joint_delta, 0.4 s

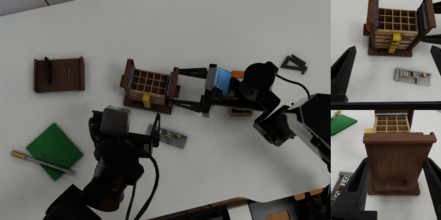R joints 24 117 -33 -72 42 -9, 354 -53 89, 41 90 -16, 91 -41 0, 64. L joints -52 94 -54 -7 23 -19, 302 51 146, 76 -37 -53, -39 -92 8, 97. Camera 160 20 839, 19 -5 -98, -24 -97 0

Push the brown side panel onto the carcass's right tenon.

R511506482511488504459
